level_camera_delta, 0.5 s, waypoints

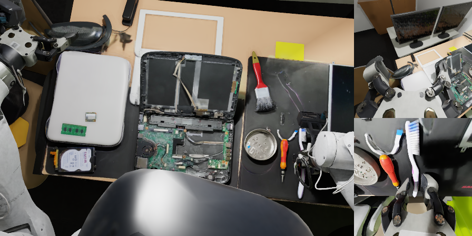R 354 1004 84, 0 100 0, 100 0 -10, 27. L -259 676 354, 48 26 84, 87 0 -50, 120. Camera 1024, 0 98 21, 100 0 0

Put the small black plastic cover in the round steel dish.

R500471503500500500503
